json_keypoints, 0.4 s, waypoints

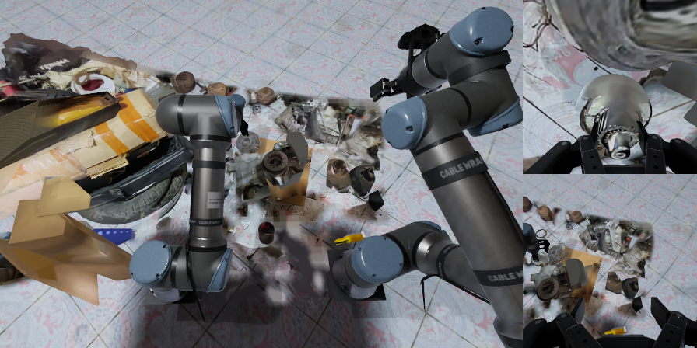R 376 -350 673, 46 2 -89, 3 -100 0, 88. L 669 214 65, -13 35 -93, -94 -34 1, 53. Camera -175 -6 1206, 51 1 -86, -1 -100 -2
{"right": {"points": [320.3, -352.0, 779.1, 373.9, -296.2, 672.7, 377.5, -403.8, 672.6]}, "left": {"points": [684.9, 171.2, 175.7, 634.9, 201.3, 64.8, 703.2, 225.9, 64.4]}}

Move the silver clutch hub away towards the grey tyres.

{"left": {"points": [685.3, 170.9, 196.1, 654.2, 207.8, 85.1, 684.7, 218.8, 84.9]}}
